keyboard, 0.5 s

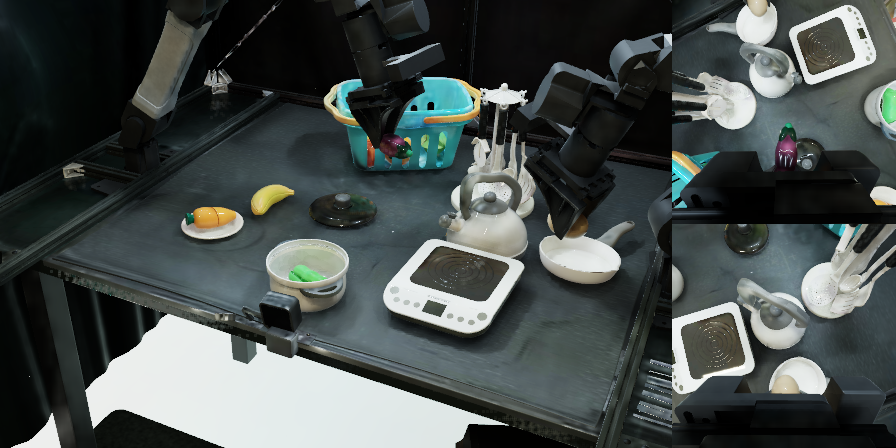R 327 573 998, -28 91 30, 73 0 69, 36. L 69 520 1192, 32 93 -20, -73 11 -68, 21. Camera 656, 0 49 87, 100 1 0

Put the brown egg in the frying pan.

R> d4 f19 x36 L> a5 f42 s33 q2 x21
